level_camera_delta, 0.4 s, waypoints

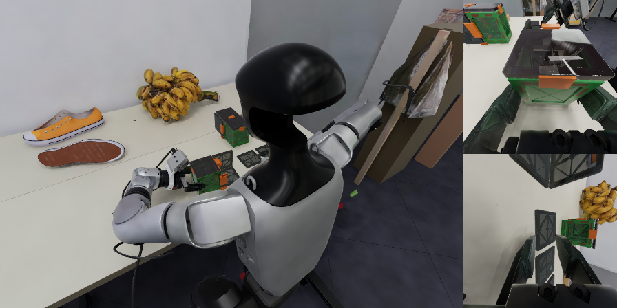R 104 543 590, -68 57 45, -31 -79 53, 30. L -100 528 488, 81 41 42, 46 0 -89, 73. Camera 572, 0 66 75, 100 0 0

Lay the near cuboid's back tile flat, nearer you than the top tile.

R469437503477504500501 L500500500500500500487
